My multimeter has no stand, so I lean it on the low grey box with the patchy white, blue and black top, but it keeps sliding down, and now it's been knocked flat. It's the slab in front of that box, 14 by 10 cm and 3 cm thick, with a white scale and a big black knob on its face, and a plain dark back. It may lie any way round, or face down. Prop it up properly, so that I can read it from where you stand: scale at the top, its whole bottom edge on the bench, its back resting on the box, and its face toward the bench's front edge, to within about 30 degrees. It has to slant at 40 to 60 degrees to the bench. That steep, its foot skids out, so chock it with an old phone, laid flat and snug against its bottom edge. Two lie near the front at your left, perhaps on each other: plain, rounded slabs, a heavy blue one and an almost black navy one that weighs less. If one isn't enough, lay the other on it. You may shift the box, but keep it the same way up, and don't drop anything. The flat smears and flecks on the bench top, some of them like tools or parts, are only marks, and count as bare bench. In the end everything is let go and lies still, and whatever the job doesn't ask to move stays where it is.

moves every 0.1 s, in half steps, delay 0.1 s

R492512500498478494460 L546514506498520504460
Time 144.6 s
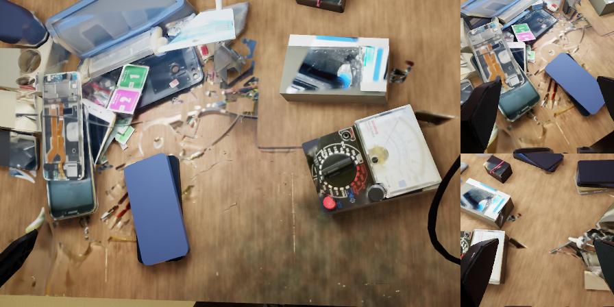C568 R520635286469560573594510532082e519629221 L386633262538558572590494457082e379633200

R486526501497456486460 L591526513496538508460
R480534499495440482460 L623534516495552510460
R480534499497436480460 L629538515495556510460
R480534499497436480464e522466499 L631542513493556510464e470476548
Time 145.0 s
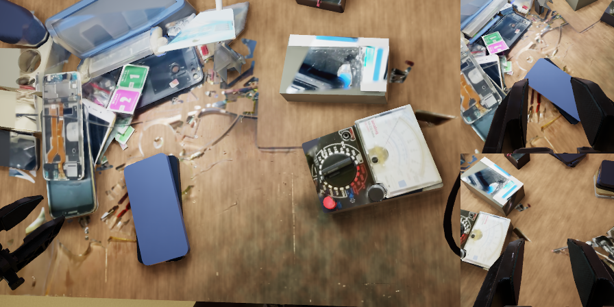C568 R517640286456565563584505554028e520628220 L401637264550561561579497438028e379634205

R478534501497436480480e522462507 L633542511493556510481e472474570
R476532501497436482500 L639542507490558509500
R474536501497436484500 L635544507490556509500
R480534499497436482500 L628552503487556513500
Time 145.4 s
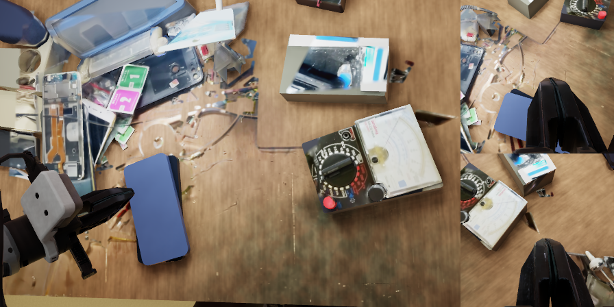C568 R513646286444572541558499581000e522622222 L424642268564565541553501415000e376631219

R484536497495436480500e500470544 L624556501487554515500
R488538495495438478500e500462546 L620556504487552515500
R488540493495440480500 L616556506491552515500
R478552495497452488500 L596566507495540512500
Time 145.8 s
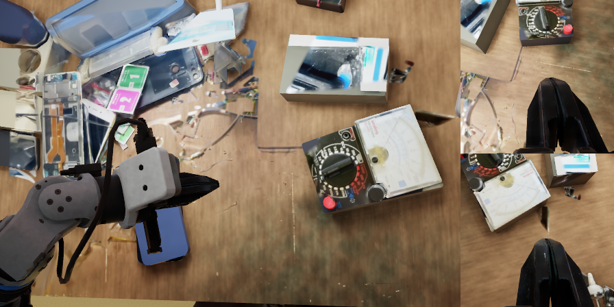C568 R509654285442581514518496598000e521619231 L449650269569571511518498402000e384631241

R476562497497464490500 L578576504497530510500
R470578500498482494500 L556586503500516506500
R472584503500492494500e479518519 L544586508504506504500
R482554505e489508511 L524554509506502502500
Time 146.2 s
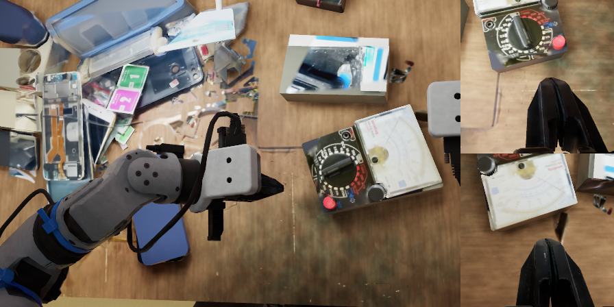C568 R503665284443582503503498600000e518619236 L460663268567574499505493400000e393633248

R494520504 L513518511508500500500
R494498508 L505494512508500500500
R495492510 L507490512508500498500
R495490510 L507490510508502498500
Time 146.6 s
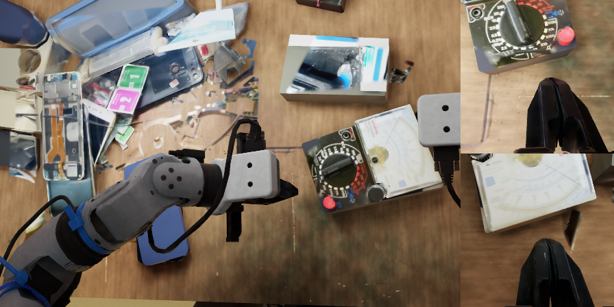C568 R503671283445584502502499600000e517621237 L462669268566575499506494400000e395635246

R495490510 L507488510508502498500
R496494506 L504490508
R498496504 L502492504
L502496504
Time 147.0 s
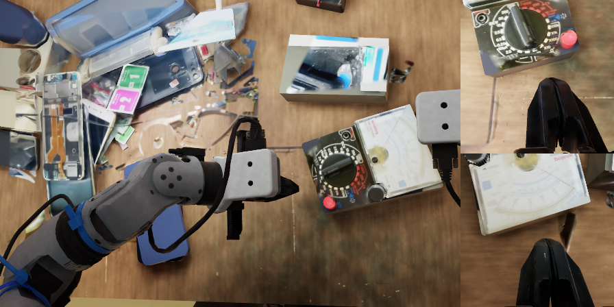C568 R502670284445583503502498600000e517620237 L462669269566575500505496400000e395635247

L502496504
hold
hold
hold
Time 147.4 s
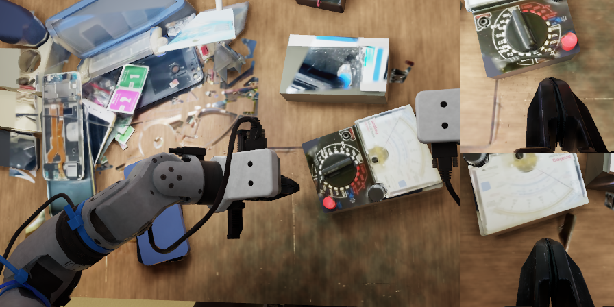C568 R502670284445583503502498600000e517621237 L462668269567575501505497400000e395635247

hold
R494518498502502500500 L506518504
R488538499504504498500 L512538505
R488544495 L512542505
R492540492502500494500 L510538501
R487526491498498496500 L512520501
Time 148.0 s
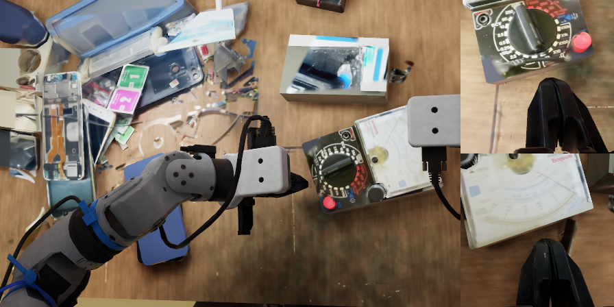C568 R500674285444583507504495600000e516622237 L464673270567574502505497400000e397636247

R481516487 L518508499
R479510487494496500500 L520500499
R481508489494496500500 L516500499
R471506487494490502500 L509496485502498496500
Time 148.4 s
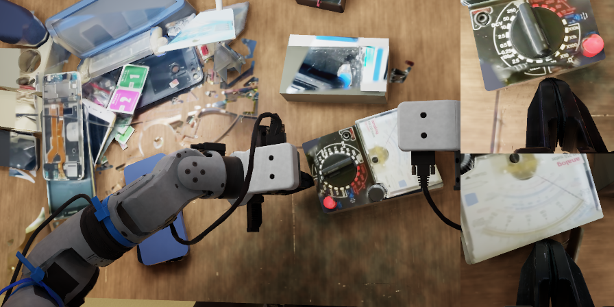C568 R498676285445583507505495600000e516624236 L466675271566576502506496400000e399637247

R459504488492484502500 L502492470504494492500
R435504485490472505500 L491486446503490490500
R421504484488466505500 L487480439503484488500
R415504486490464503500e474500531 L495478436505480486500
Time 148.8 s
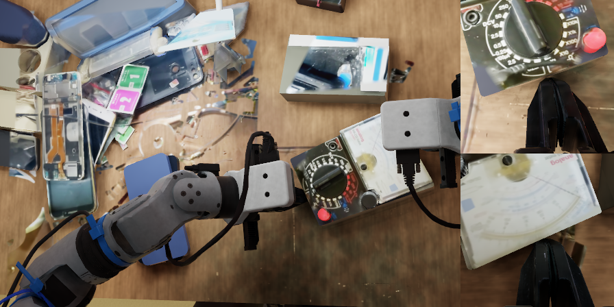C568 R492676284444583500498498600000e514624238 L463676265565576505513496401000e397640241

R415504488492464498500e472498532 L505474440507478484500
R428506494496470496500 L520474455509480483500
R444508499500476496500 L528476468509482485500
R474506501504486494500 L523478483509492487500
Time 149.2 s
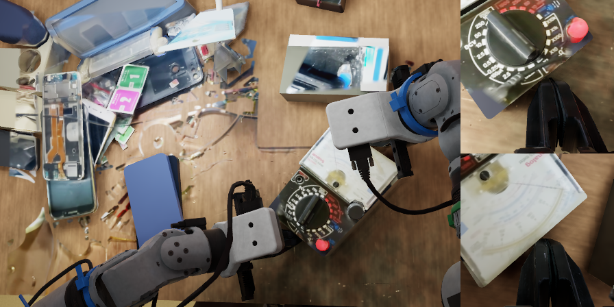C568 R480675286446584491482499598000e510623243 L462676254567573513526493404000e393644229

R490504505504492494500 L511480481507502488500
R502484508504494496500 L503466476495516482500
R511464515 L500452466483528479500
R515448513500502500500 L498444470475536479500
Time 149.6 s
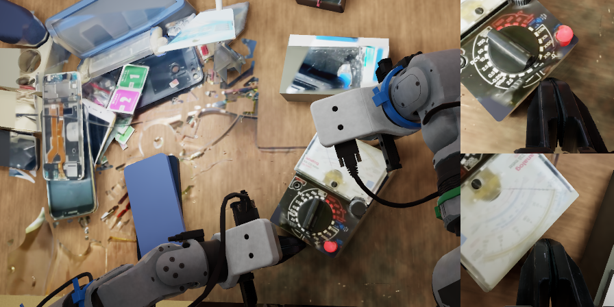C568 R478674287449585490477497597000e509622245 L463672252572568514525494403000e392644227

R512442507496506504500 L501442478475540481500
R515460479495518510500e545478472 L503460520494536494500
R518478459493528516500e559484445 L501484556511530509500
R519494435489538521500 L501500588525528519500
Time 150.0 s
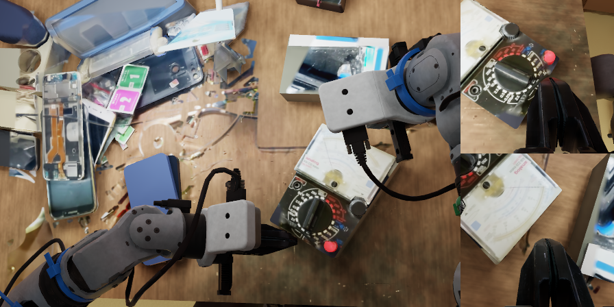C568 R482666287446584493485498599000e513619242 L463662254578563495503488401000e390639237

R512498427489542525500 L497512602533528526500
R517492433493546524500 L496518610538528528500
R517490439497546524500 L498522610537526526500
R510506459499536520500 L498540582527520521500
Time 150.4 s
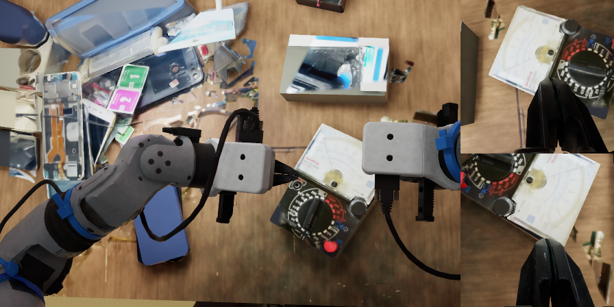C568 R487667273436577502512507599000e523617227 L464661274568573498486510401000e395631251

R505524478501524514500 L497556558517514517500
R502520498504512508500 L495544528509508510500
R506512500502506502500 L495520514504504506500
R506504500 L494506502
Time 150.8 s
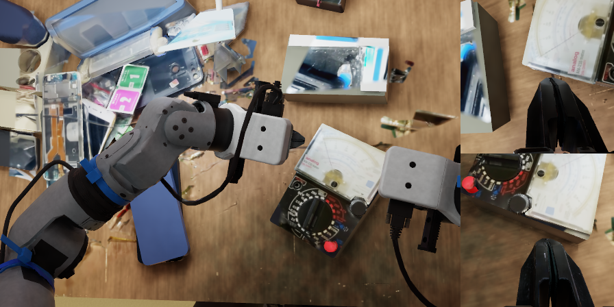C568 R488670269431571511524508597000e525618219 L464668283562578501477519405000e400629255

R506504498 L496502500
R506504498
R506504498
R504502500
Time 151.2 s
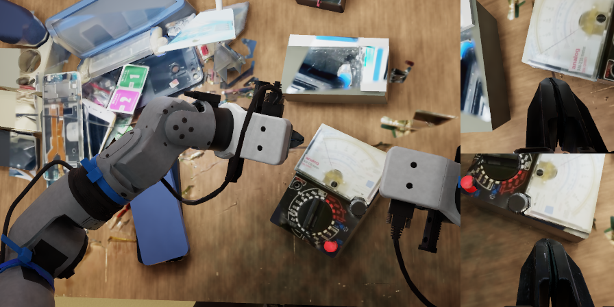C568 R488670269431571512525508597000e525618219 L464669283562579501477519405000e401629255

hold
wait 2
R498520506 L504520500486496503500
R493540512 L508540500474492507500
R493544512 L508544500472490509500
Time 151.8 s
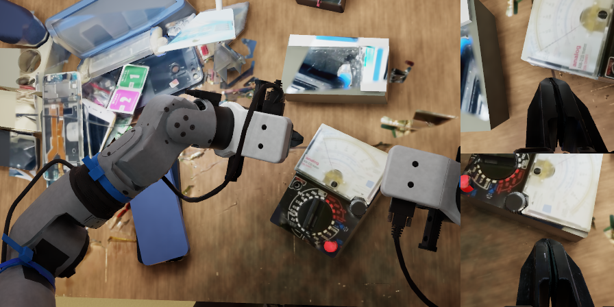C568 R488671270430571513526508596000e525619219 L464670283560580498477515404000e402629255

R496536508 L504536498476490507500
R496518506 L508520494484494505500
R490506507 L513508489490498501500
R482498509 L523500483
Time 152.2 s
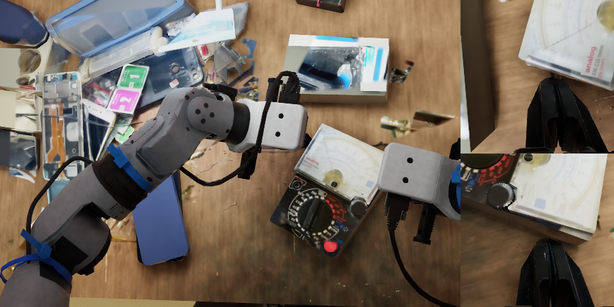C568 R487677272431571513526508596000e522623221 L466675283557582492482503402000e408629256

R475494511 L527496479496502500500
R477492511 L525496479
R475490511 L529494476496506496500
R477482511512494503500 L527486479502508492500
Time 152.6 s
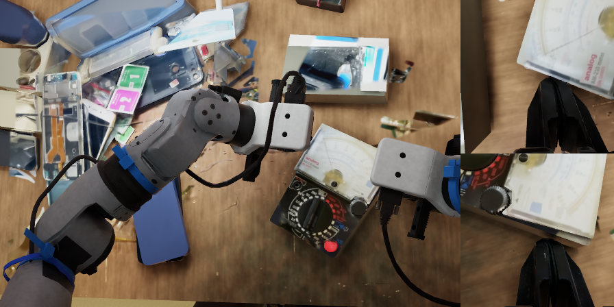C568 R486677272433574511527510596000e522623222 L466676283555583493485502401000e408629256

R477474515520492503500 L527478479507508490500
R477452521540486498500 L525454479525508483500
R479432527558484493500 L523434481539508478500
R478416537567480488500 L523416485551506475500
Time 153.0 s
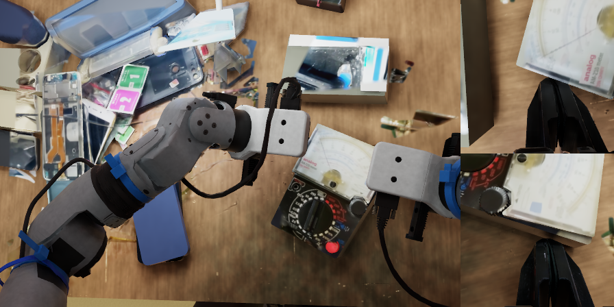C568 R486675273436575518525498597000e523621221 L465673283556583501486511402000e405630255

R476412545570478490500 L522408493555500477500
R473410554570478492500 L518408501559498477500
R471412554568478494500 L516410507561498477500
R470418548570480494500 L517414515567500478500
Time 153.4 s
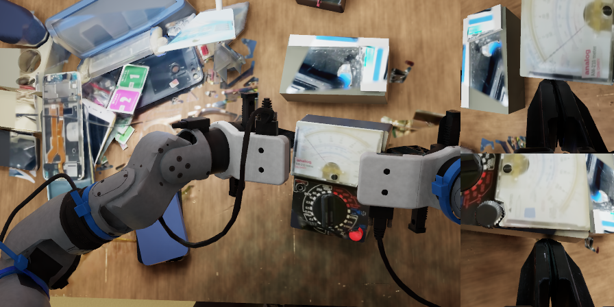C568 R487663281442571540516461591000e526617217 L464662284562574528491542410000e397631252

R470424542572484496500e495518488 L517418521569504480500
R474432533576486496500e491526482 L515426521573508484500
R478434531578488496500 L515434519575510486500
R481450519554490497500 L518454507552510489500
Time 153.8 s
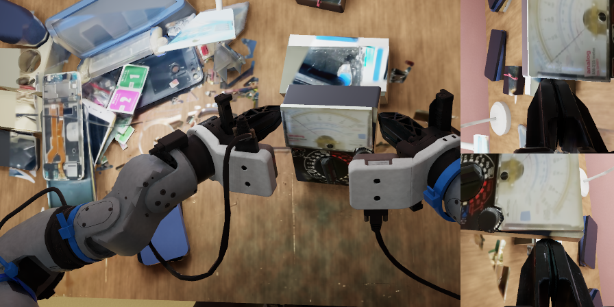C568 R486652289443553563509428569000e525619215 L463652290565553555497574433000e392631249

R480470507526490501500 L520470495526510493500
R480480499510492503500 L519482489508508494500
R478484497506492504500 L517488487504508494500
R478484497506492504500 L517486489504508494500
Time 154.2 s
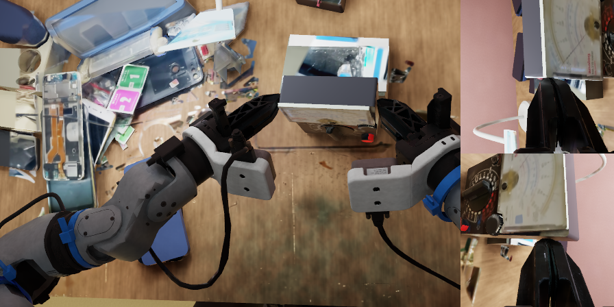C568 R486649291444545570506418557000e525620214 L463649291566543562497583445000e391631248

R478484497506492506500 L517486489504508494500
R480486497504492506500 L517488489504508494500
R480486495504492504500 L517488489504508494500
R480488495504492504500 L517490489502508496500
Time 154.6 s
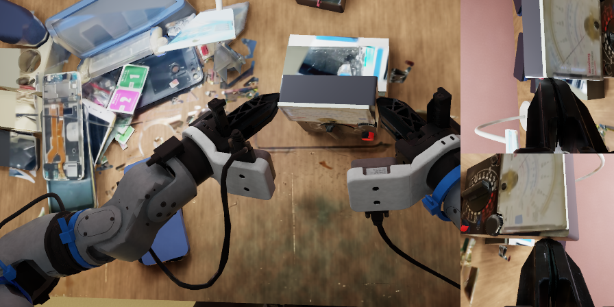C568 R486649291444544570506418556000e525620214 L463649292566542562497584446000e391631248

R480488495504492504500 L517490489502508496500
R480488495504492504500 L515490489502508496500
R480488495504492504500 L517490489502508496500
R480490495502492504500 L517490489502508496500e506508496
R480490495502492504500 L517490489502506496500
R480490495502492504500 L515490489500506494500
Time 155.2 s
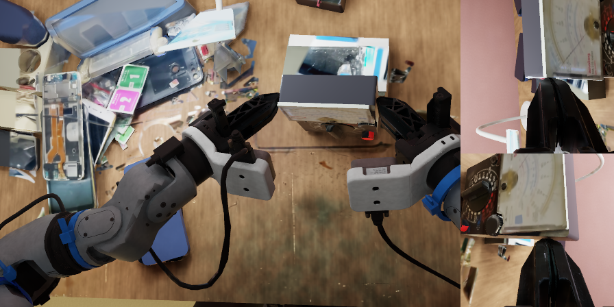C568 R486649291444544570506417556000e525620214 L463649292566542562497584446000e391631248

R480490495502492504500 L517490489500508494500
R480490495502492504500 L517490489500508494500
R480490495502492504500 L517492489500508496500
R480490495502492504500 L517492487500508496500
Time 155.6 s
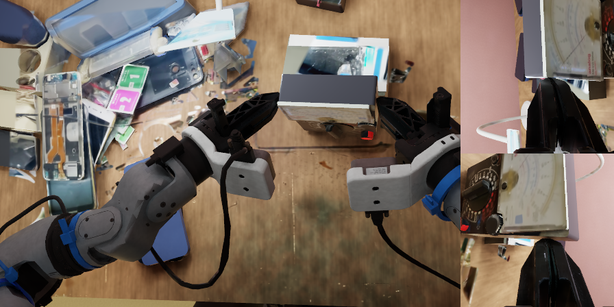C568 R486649291444544570506417556000e525620214 L463648292566542563497584446000e391632247

R480490495502492504500 L517492487500508496500
R480492503496490506500 L518496493494504496500
R478496509488488509500 L516498499486502499500
R478500509489488511500 L516500501486502499500
R480504501491490511500 L514504495488504499500
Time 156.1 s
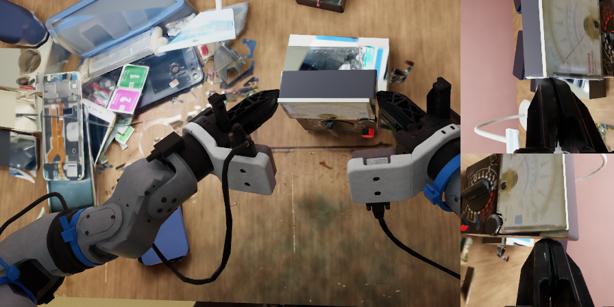C568 R486649293443546568505420559000e524620216 L463648293564545562497582444000e392632248

R488504497496494506500 L510504495494504498500
R492502496498496504500 L506502498
R502504496 L496502498496502498500
R512506497498500502500 L486504499496500500500
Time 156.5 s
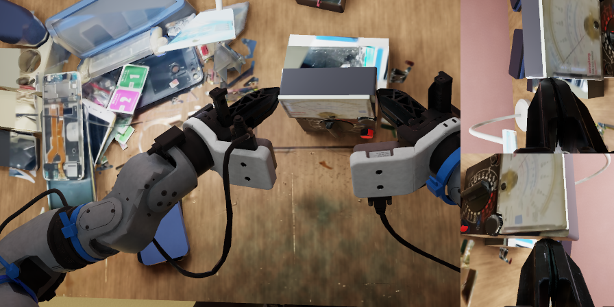C568 R486650294441547566506421561000e524621217 L463649293564547561497581442000e392631248

R524512501514500499500 L471508478490502499500
R536516504530502498500 L458514458484506497500
R544526506544504492500 L441520435474512507540
R544530506550504491500 L436518423471518516540
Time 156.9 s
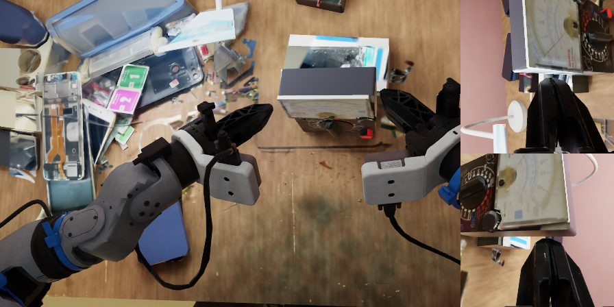C568 R488650294439536570506414550000e523623217 L458650287568549555494578437005e387630245

R532524502536504492500 L422516428470528544540
R526522501518504491500 L411516439469534566540
R518510501506504494500 L399516451468538584538
R516510503500504494500 L391520452467538590522
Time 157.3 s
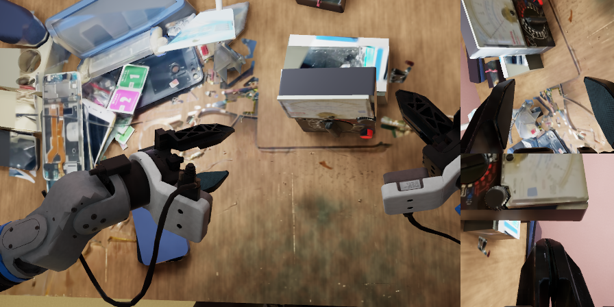C568 R491652293439522576504405531000e521626217 L442651275555578531455559433075e377617243

R514508503498504496500 L383526452465538594507
R514508505498506496500 L377528454467536596500e505466518
R514508503498506496500 L386542462482536581500
R510506503 L394552472497538564500
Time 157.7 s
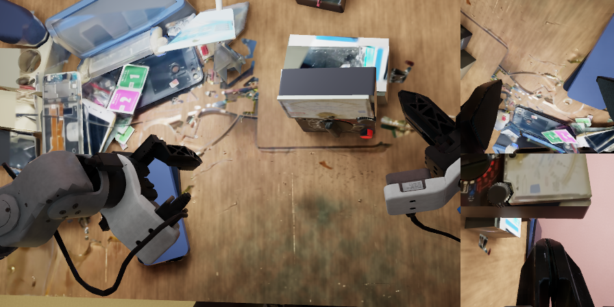C568 R492652294440522576504405531000e521626217 L427653268517598510420520444081e376609245

R506504500 L407570479512544541500
R504504500 L419580484519548525500
R502504498 L448558493515530511500
L474526499508512506500
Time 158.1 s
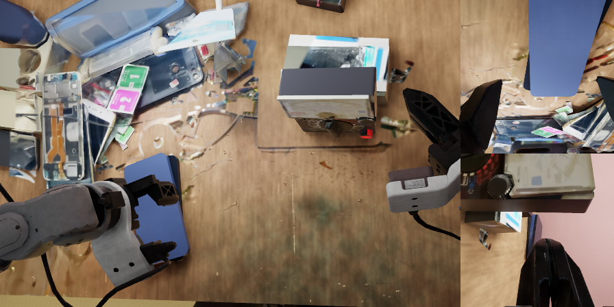C568 R493653294441523577503405531000e521626217 L412664264497599515405502470081e373608241

L486508505
L484506501498492504500
L484506499498492504500
L484506499498490504500
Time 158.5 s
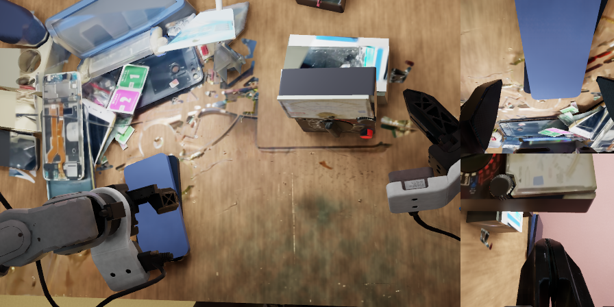C568 R493653294441524577503405531000e521626217 L411666264498598518403502476081e373608239

L486504501498492504500
L490502503
L494500500
hold
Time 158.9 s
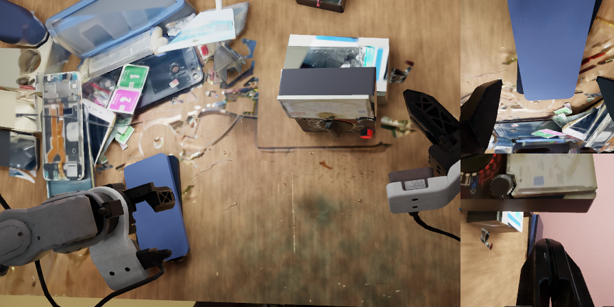C568 R493653294441524577503405531000e521626217 L410667264496598518404501473081e372608239

hold
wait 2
L500522500
L498546500500498500500
L496554502
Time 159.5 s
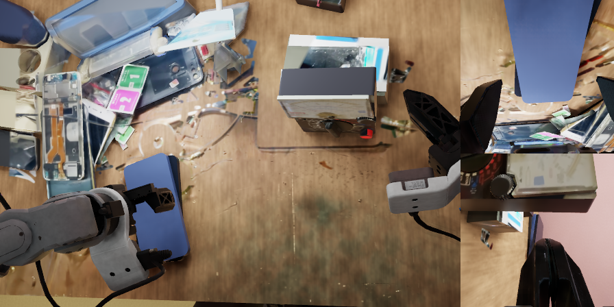C568 R493653294441524577503405531000e521626217 L409669263496599517404500472081e373609239

L496550504
L498532504
L500522504
L500510504502500500475
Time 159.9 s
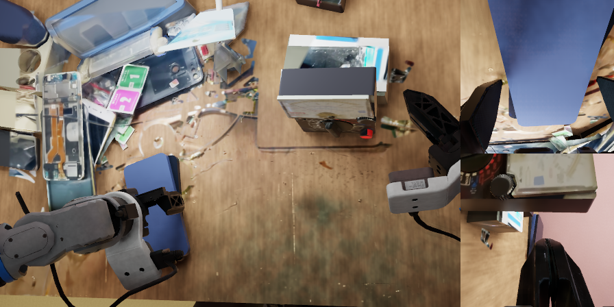C568 R493653294441524577503405531000e521626217 L409676263495598517404500471081e373613240

L502506502502500500475
L502502500500500500486
L500502500500500500488
L502502500500500500488
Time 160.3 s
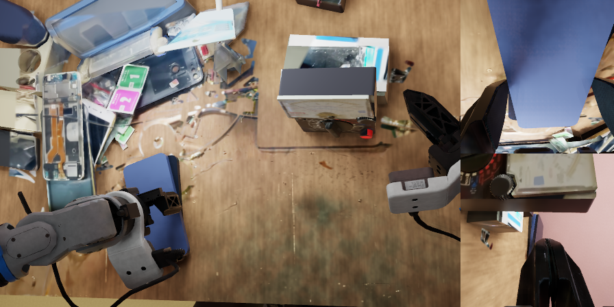C568 R493653294441524577503405531000e521626217 L409677264495598517404500471069e374613240

L502502500500500500488
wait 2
L502498500
L502494498
L508476496
L514458493
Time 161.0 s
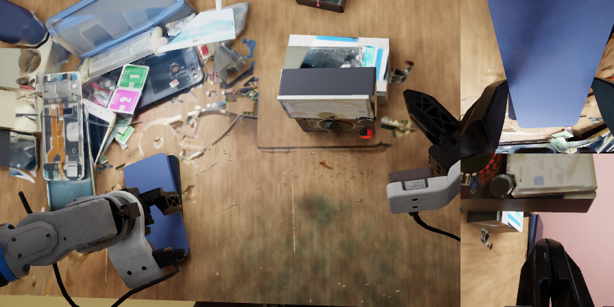C568 R493653294441524577503405531000e521626217 L409676263494598517404499471069e374613240

L512464497
L506478502
L502490502
L502492504
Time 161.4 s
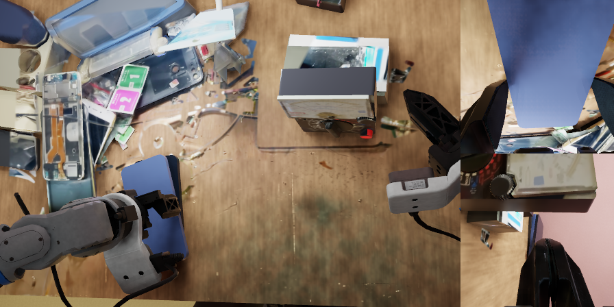C568 R493653294441524577503405531000e521626217 L410673262495598516404500471069e373612240

L500492506
L500492506
L502494504
hold
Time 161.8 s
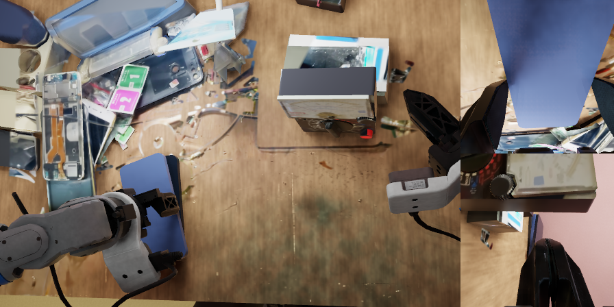C568 R493653294441524577503405531000e521626217 L410672263495598517404500471069e373612240

hold
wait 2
L544500502502512500490
L590500501500522500490
L620502502502530498490
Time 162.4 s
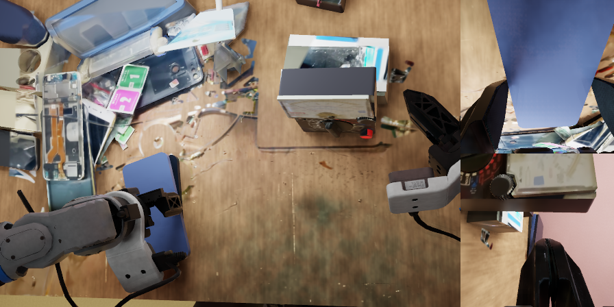C568 R493653294441524577503405531000e521626217 L415671263496598517403501475069e376614242

L608504502502528504490
L606504504502526506490
L610504506502528506490
L610506506502526506490e611498552
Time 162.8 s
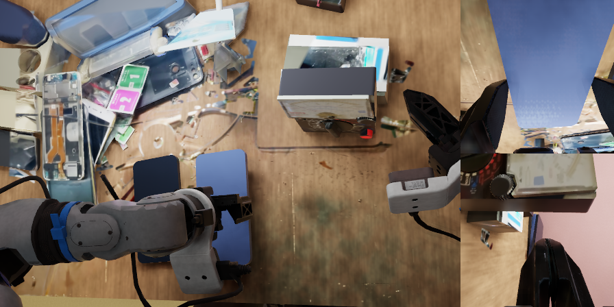C568 R493653294441524577503405531000e521626217 L438671263502598518400503495069e392623254

L608508506502526506490e610484542
L594518501498518504490
L584528498496510502490
L566530505
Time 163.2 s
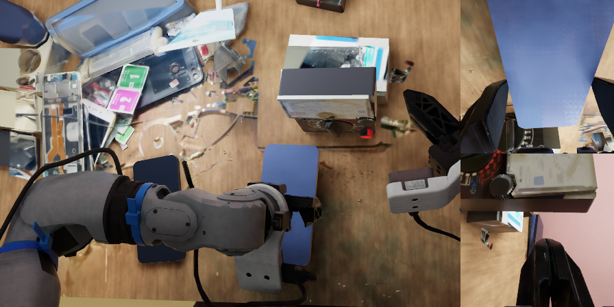C568 R493653294441524577503405531000e521626217 L458673264502598518401500510069e412622261

L559530509e566490499
L535528514e546486500
L519526519
L509520514
